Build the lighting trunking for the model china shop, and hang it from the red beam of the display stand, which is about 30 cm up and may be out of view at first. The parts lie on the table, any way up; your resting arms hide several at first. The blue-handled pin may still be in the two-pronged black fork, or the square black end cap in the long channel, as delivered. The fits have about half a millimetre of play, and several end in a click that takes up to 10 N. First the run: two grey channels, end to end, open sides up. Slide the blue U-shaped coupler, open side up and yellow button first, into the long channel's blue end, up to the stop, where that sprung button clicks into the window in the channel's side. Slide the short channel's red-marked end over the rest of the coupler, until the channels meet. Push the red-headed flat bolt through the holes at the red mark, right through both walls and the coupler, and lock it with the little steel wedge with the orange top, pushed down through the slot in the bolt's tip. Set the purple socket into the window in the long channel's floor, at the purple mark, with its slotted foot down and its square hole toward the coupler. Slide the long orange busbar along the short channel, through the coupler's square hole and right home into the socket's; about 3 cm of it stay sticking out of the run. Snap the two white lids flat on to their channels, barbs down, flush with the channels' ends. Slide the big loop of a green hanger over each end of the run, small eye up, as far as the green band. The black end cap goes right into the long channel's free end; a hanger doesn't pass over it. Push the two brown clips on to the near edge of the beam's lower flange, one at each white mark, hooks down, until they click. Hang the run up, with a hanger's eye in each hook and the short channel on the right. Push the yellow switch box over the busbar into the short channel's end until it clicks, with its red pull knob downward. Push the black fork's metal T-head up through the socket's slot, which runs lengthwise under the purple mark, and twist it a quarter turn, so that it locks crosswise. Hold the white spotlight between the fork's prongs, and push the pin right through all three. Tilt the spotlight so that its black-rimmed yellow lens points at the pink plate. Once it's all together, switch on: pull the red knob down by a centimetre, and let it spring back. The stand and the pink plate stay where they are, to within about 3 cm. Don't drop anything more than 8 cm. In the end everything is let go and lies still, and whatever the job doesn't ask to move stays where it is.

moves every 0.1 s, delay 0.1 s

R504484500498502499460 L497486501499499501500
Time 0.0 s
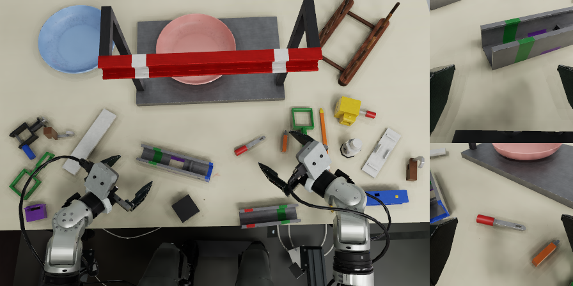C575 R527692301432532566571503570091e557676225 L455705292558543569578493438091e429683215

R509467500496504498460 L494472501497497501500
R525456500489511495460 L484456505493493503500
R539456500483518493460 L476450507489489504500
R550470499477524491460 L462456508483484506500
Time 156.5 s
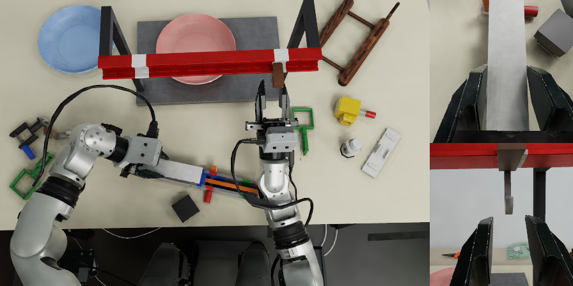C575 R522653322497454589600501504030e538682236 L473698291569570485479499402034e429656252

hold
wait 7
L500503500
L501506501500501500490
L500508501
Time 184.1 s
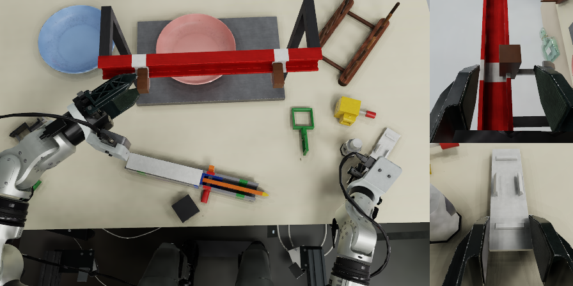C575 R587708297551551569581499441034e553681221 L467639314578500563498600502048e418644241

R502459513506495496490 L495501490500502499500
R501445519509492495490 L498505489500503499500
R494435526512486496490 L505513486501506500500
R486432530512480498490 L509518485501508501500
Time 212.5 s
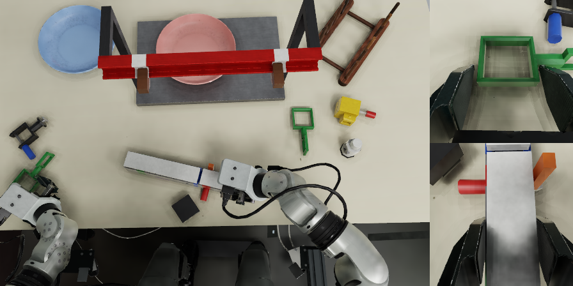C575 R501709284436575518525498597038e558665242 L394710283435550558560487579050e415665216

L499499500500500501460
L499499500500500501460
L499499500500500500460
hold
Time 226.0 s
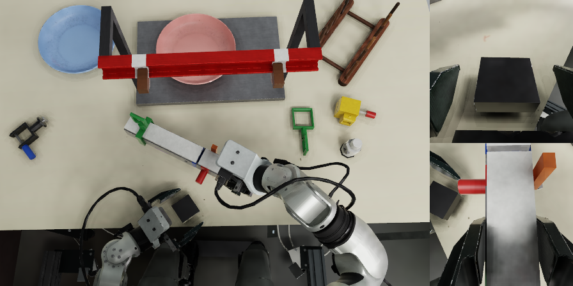C575 R501690288441574531545499589038e556660246 L486707273579526556558499419083e444688200

L502499501
L502499501
L501499501
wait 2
L501499501501501500460
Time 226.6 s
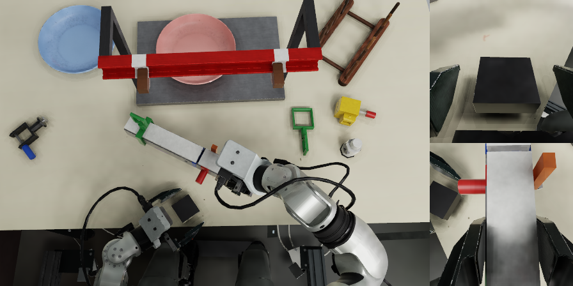C575 R501690288441574531545499589038e556660246 L486707273579526556558499419083e444688200

L501499500501501500460
L500499500500501500460
L500500499500500500460
L499500500500500500460
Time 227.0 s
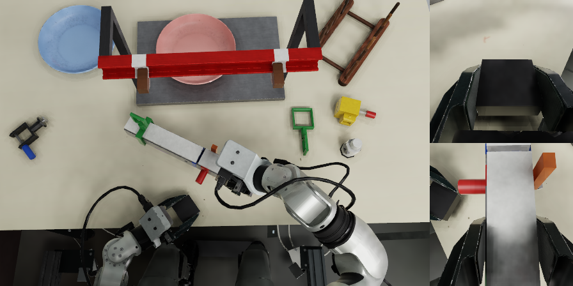C575 R501690288441574531545499589038e556660246 L487707273579525556558499419044e444689200

L499500500500500500460
L500501500500500500460
L500501500
hold
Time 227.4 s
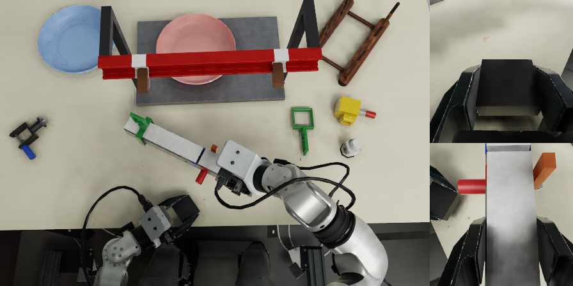C575 R501690288441574531545499589038e557660246 L487707273579525556558500419044e444689200

hold
hold
R504500498500496500490 L500494499
R508500495500493500490 L500487499
R512501493500489500490 L491482504501496501490
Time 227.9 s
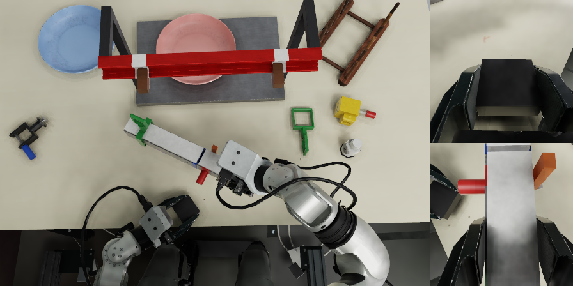C575 R503690287440575529542499591038e558659245 L486706273579526556558499419044e443688200

R512501493501488501490 L482480508502493501490
R514502493500488500490 L463476516504484502490
R513502492500488500490 L449472523506478503490
R508502495500492500490 L436469529508472504490
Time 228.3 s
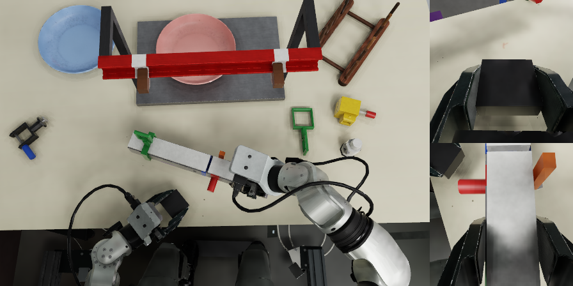C575 R507689285436574520529499596038e562655242 L476699278568526568570504429044e442688200

R503502498500496500490 L431468531508470505490
R501502499 L428468532509469505490
R501502500 L427469531509468505490
L424471528509466505490
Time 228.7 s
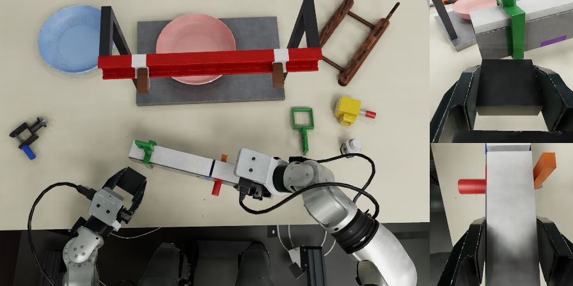C575 R508690284435574518525499597038e563654241 L452689290538521590590515459044e441688203

L422473526508465504490
L419476520507463503490
L416479515506461501490
L414481508506459499490
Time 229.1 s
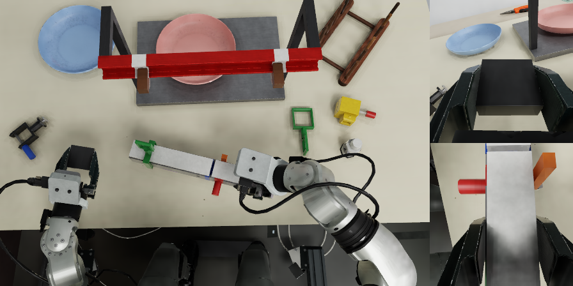C575 R508690284435574518525499597038e563654241 L426680299497513599598519500044e441689212

L414482503506458498490
L416485495506457496490
L418488490505457494490
L422493479505458490490
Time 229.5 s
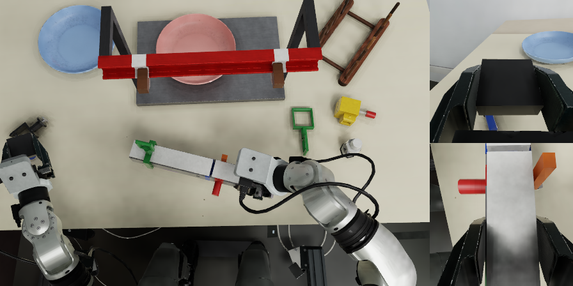C575 R508690284435574518526499597038e563654241 L398674300450507587587512549044e441689224

L428498472505459488490
L439504465504460485490
L449509464504461482490
L463515467502464478490
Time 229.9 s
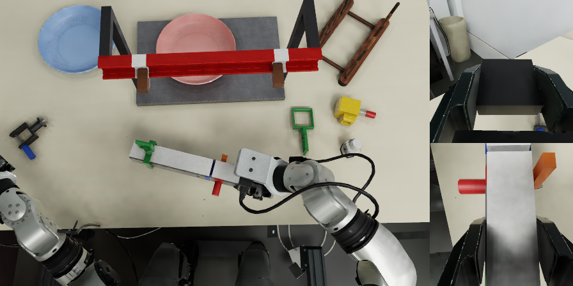C575 R508690284435574518526499597038e563654241 L375675290418515555555495584044e442685236

L473522470501466475490
L487528476499469472490
L495529479499470470490
L512536486497475467490
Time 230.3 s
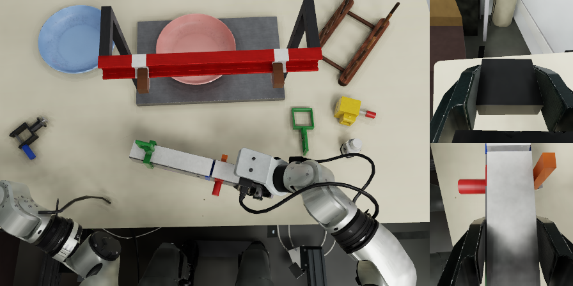C575 R508690284435574518526499597038e563654241 L369685280413545520513483598044e444677248

L524538493497479465490
L545538503495486462490
L558534511495492461490
L569523518495499461490
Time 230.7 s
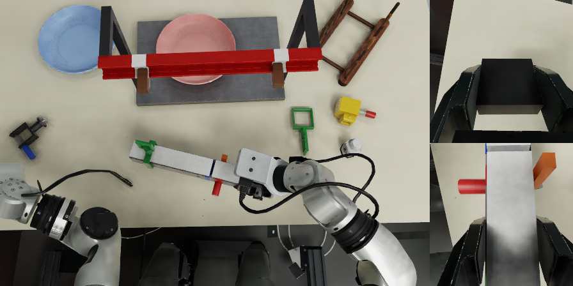C575 R508690284435574518526499597038e563654241 L383699279440580499484489598044e447666257

L574515523496504462490
L577503528497510464490
L577496530498513467490
L575486532499518471490
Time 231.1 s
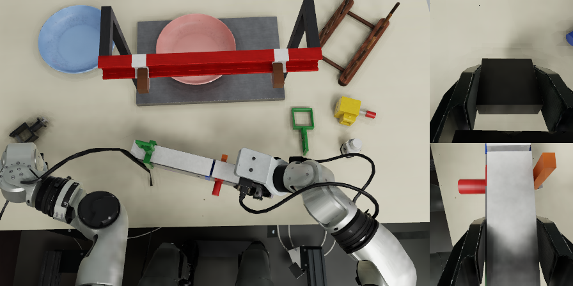C575 R508690284435574518526499597038e563654241 L411703285482598496488502599044e452656262

L574480533501521474490
L572475533502522477490
L570475533502521478490
L558477529502518482490e499475501
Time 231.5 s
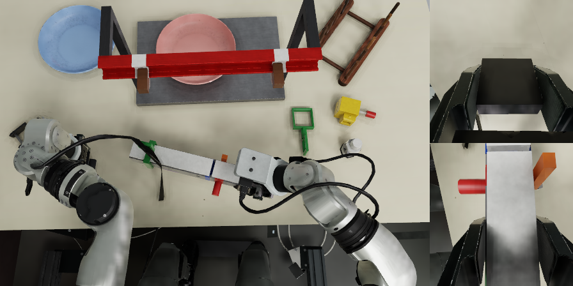C575 R508690284435574518526499597038e563654241 L437698294514599495510503599044e455647264

L548479524502515485490
L527485514502510493490
L513488510503506498490
L503490507503503501490
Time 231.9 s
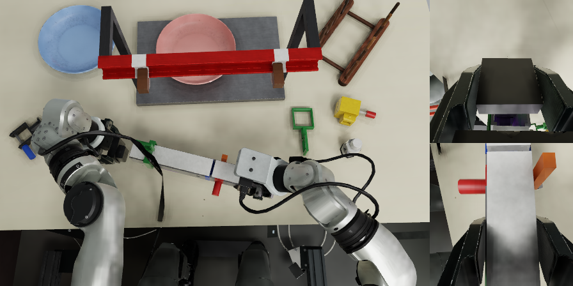C575 R508690284435574518526499597038e563654241 L448695298527596492520502598044e454643264

L501489507503503502490
L500489507503503502490
L500490506503503502490
L499492505503502502490
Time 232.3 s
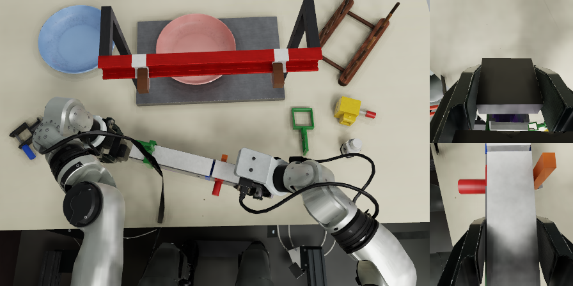C575 R508690284435574518526499597038e563654241 L449694299527596493522501598044e455642264

L499495503
L500498502
hold
hold
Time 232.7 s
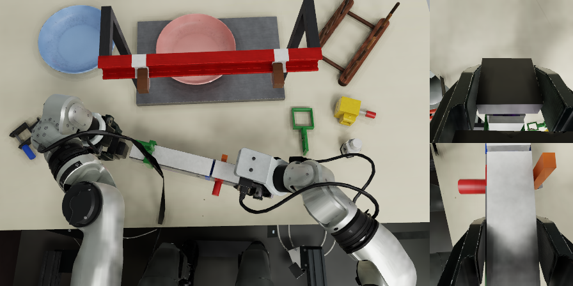C575 R508690284435574518526499597038e563654241 L448693299525597494522500597044e455641264

L504499499
L506499499
L506500498
L504500498
L504500499
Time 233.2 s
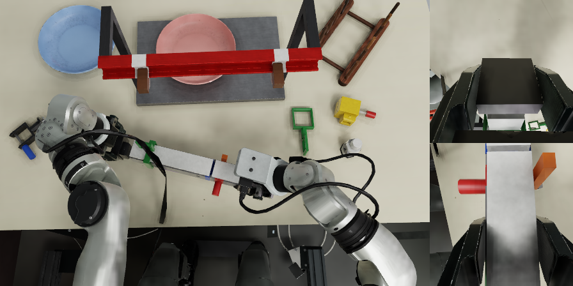C575 R508690284435574518526499597038e563654241 L451692299525597494523500597044e457640264

L504500499e503490499
L503500499e502489499
L503502498
L501503500
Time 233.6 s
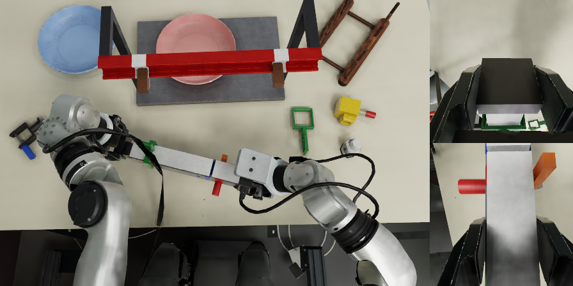C575 R508690284435574518526499597038e563654241 L452692299525597494523500597044e458638264

L501500500
L501499499
L501500497
L501501496
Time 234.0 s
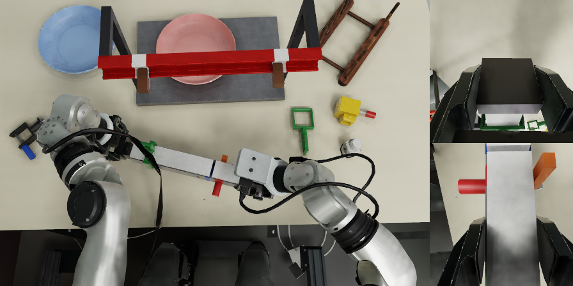C575 R508690284435574518526499597038e563654241 L452692299525597494522500597044e458638264

L501503497
L502504498e500496499
L502504500e498497500
L503504501
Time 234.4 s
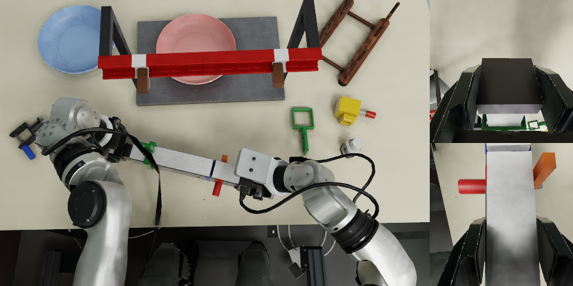C575 R508690284435574518526499597038e563654241 L452692298525597494522500597044e458637264

L503501503
L503500502
L504500500
L504501498
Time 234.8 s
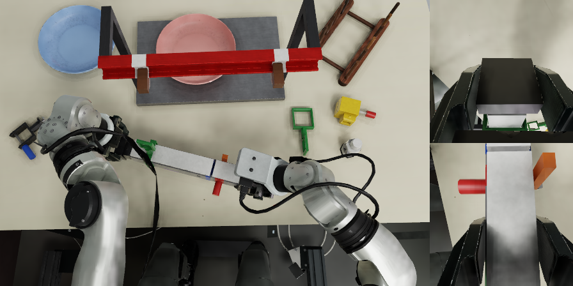C575 R508690284435574518526499597038e563654241 L452692299525597495523500597044e458637264

L506501497
L507501498
L509500499
L510500499
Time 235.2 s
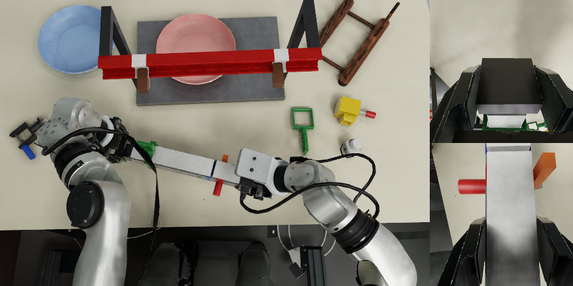C575 R508690284436575518526499597038e563654241 L452692298524597495521500598044e459636264

L510500499
R498499500 L510500500501503499490
R495498500501499502490 L512500501501504498490
R493497500501498503490 L514500501501505497490
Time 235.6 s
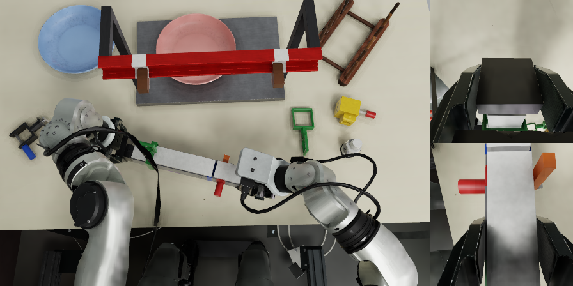C575 R509690284436575518526500597038e564654241 L453692298523597495519500598044e460636263

R490496499501498503490 L515500502501505497490
R488494499502497504490 L516500502502505497490
R500500500500500500490 L500500500500500500490
L500500500
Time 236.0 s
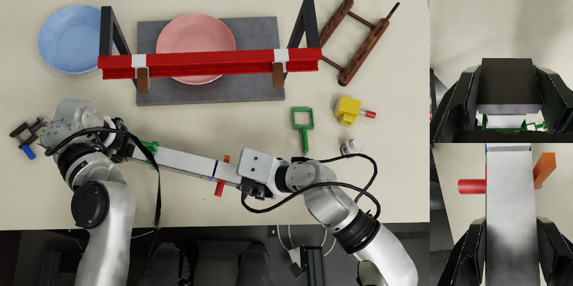C575 R509691284436575517527500596038e564654241 L453692298523597496519500598044e460636263

hold
L503501500
L503501500
L503501500
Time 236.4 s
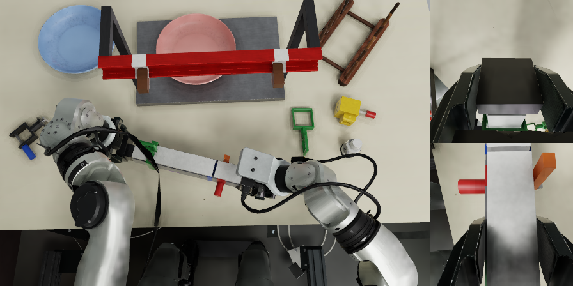C575 R509690284436575517526500596038e564654241 L452692298523597495520500598044e459636264

L500502501500503498490
L497503503500505496490
L498502503500504497490
L500501502
R502501500
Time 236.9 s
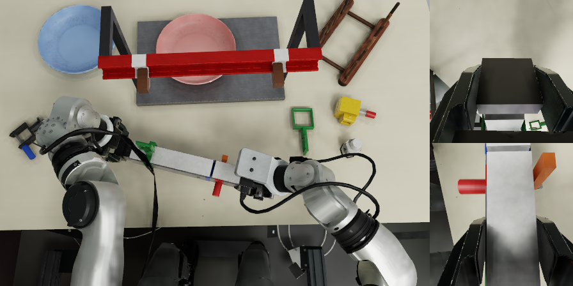C575 R508690284435574517525500597038e563654241 L452693299525596494524500597044e457637264

R502501500
R502501500
R502501500
R502501500
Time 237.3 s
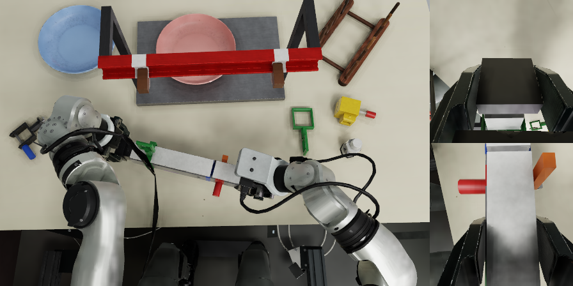C575 R508690284435574517526500597038e563654241 L452693299526596494524500597044e457638264

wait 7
L498500499
L497499498500499500490
L498500498
hold
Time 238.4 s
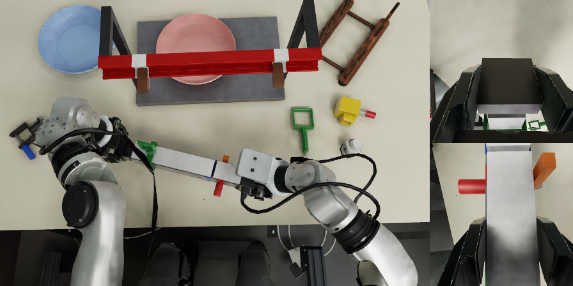C575 R509690284436575517526500597038e564654241 L451693298526596493522501597044e457638264

hold
L500498501
L500498501
hold
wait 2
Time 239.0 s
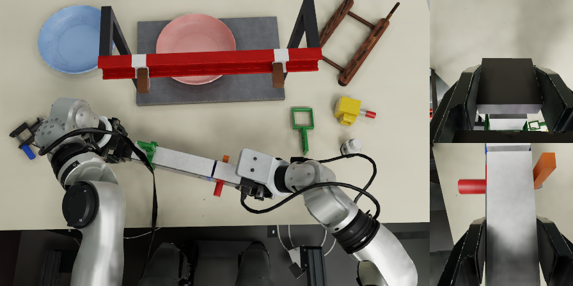C575 R509690284436574517526500597038e564654241 L451693298526596494522500597044e457637264

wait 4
L500501501
hold
hold
hold
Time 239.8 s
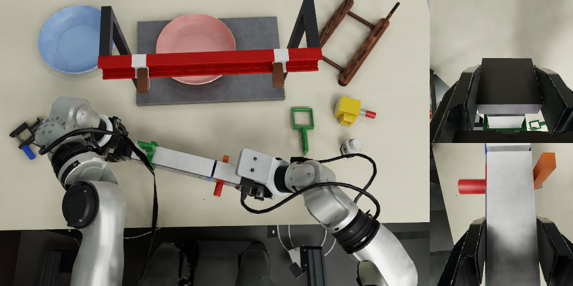C575 R509690284436574517526500597038e564654241 L452693299526596494524500597044e457637264

hold
L500502499
L502502499
L503501499
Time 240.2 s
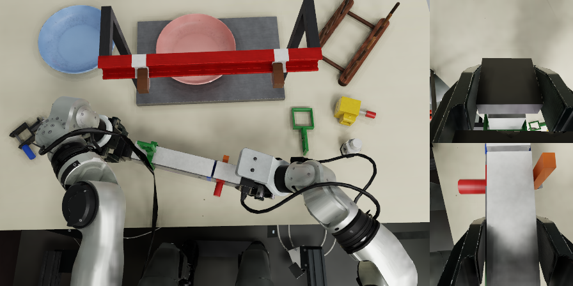C575 R509690284436574517526500597038e564654241 L451693298526596494523500597044e457638264

L505501499
L504499501
L503498503
L502496502
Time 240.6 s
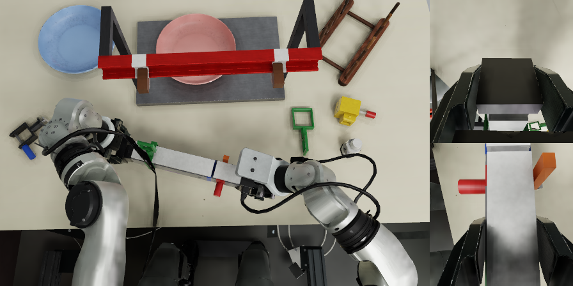C575 R509690284436574517526500597038e564654241 L452694298526596493522501597044e458638264

L502496500
L501497498
L501498497
L501500498
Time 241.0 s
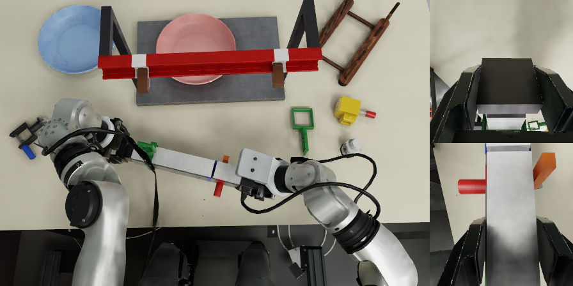C575 R509690284436575517526500597038e564654241 L452693298526596494522501598044e458637264

L501501499
L502501501
L503502503
L503500503
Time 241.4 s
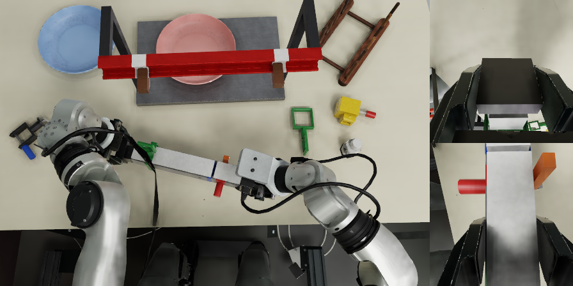C575 R509690284436575517526500597038e564654241 L452694298526596494522500598044e458637264

L503498503
L504498500
L505498499
L506498499
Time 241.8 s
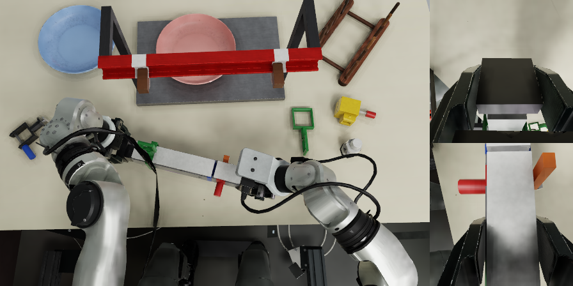C575 R509691284436575517526500597038e564654241 L452694298525597493521501598044e458637264

L507498500
L509498500
L511498499
L511498499501503499490
